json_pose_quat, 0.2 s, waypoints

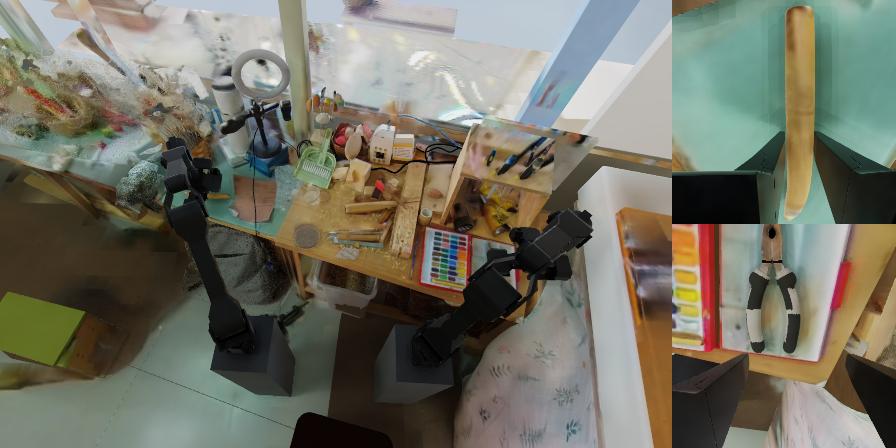R 187 -455 171, 0 1 -100, -2 -100 -1, 69. L 488 464 22, 21 -1 -98, -98 0 -21, 16. Camera -196 -16 1039, 50 3 -86, 6 -100 0
{"right": {"position": [0.187, -0.455, 0.171], "rotation": [0.005, -1.000, 0.012, -0.002], "gripper": 0.069}, "left": {"position": [0.488, 0.464, 0.022], "rotation": [0.069, -0.702, 0.705, -0.078], "gripper": 0.016}}

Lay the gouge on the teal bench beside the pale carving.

{"right": {"position": [0.187, -0.455, 0.172], "rotation": [0.005, -1.000, 0.013, -0.001]}, "left": {"position": [0.488, 0.463, 0.020], "rotation": [0.071, -0.703, 0.703, -0.076], "gripper": 0.000}}
